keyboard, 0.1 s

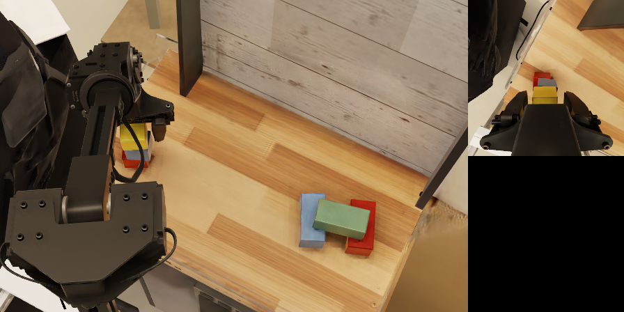R -117 787 374, 1 100 1, 100 -1 6, 49. Camera 870, 0 92 40, 100 0 0

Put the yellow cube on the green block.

> x1
